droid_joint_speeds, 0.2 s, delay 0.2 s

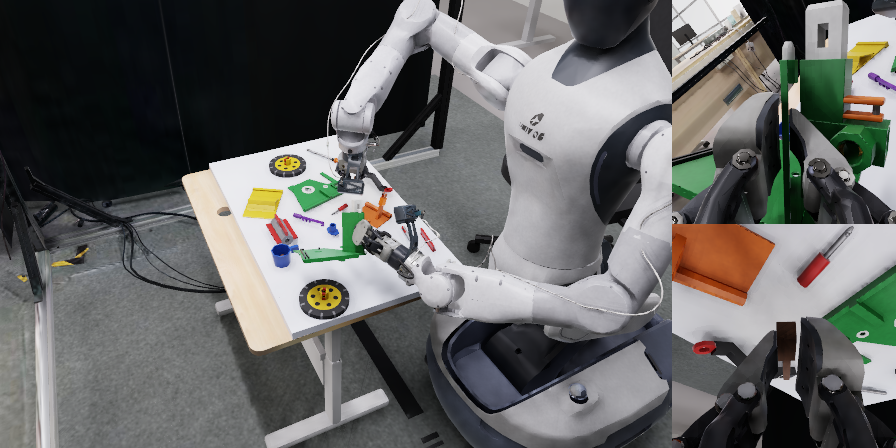R joints -132 25 104 -108 -8 -20 65, 322 -422 98, -6 -14 -99, 82 -57 3, 11. L joints 63 -81 -26 -71 88 1 27, 429 -165 172, 40 -90 17, -78 -43 -46, 4. Camera 880 695 971, -32 -71 -63, -91 41 0

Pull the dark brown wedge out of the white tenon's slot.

[-0.33, 0.04, -0.02, 0.33, -0.04, 0.02, -0.13, 1.00, 0.00, 0.00, 0.00, 0.00, 0.00, 0.00, 0.00, 1.00]
